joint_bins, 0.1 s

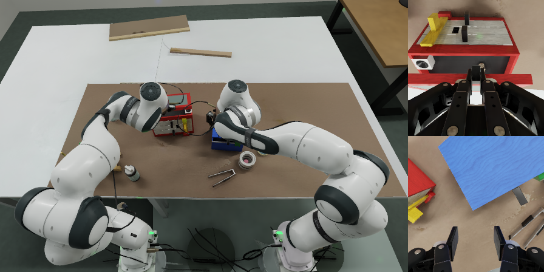R joints 26 -2 11 -118 8 125 72, 436 -3 205, 6 18 -98, -62 -77 -18, 50. L joints -22 -20 1 -135 18 137 143, 521 251 253, 43 5 -90, -12 99 0, 14. Camera -143 49 1130, 51 0 -86, 0 -100 -1

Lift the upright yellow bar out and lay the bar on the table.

133 135 131 132 108 134 130 147 128 132 129 138 125 120 131 1
